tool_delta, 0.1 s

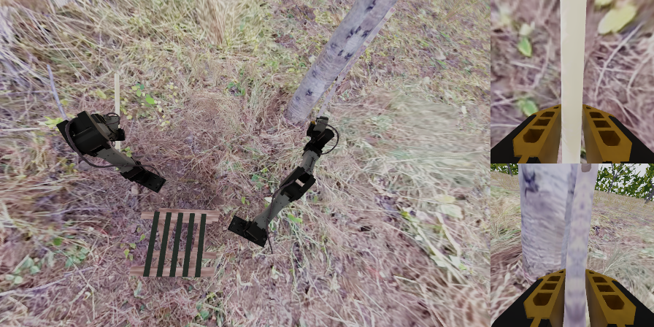R 543 877 517, 25 28 93, 96 -17 -21, 21. L -584 1042 446, -22 89 40, 97 17 15, 23. Camera 1100, 14 95 28, 99 -14 0

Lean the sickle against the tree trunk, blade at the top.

R493499502501499500479 L500500500500500500477
